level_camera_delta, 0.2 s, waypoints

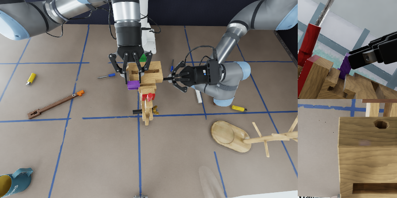R -37 373 242, 7 77 -63, 99 0 11, 44. L 86 420 281, -99 9 -11, -14 -50 86, 0. Camera 703, 4 91 41, 100 -5 0

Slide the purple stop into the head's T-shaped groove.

R507500501500500500460 L500500500500500500499
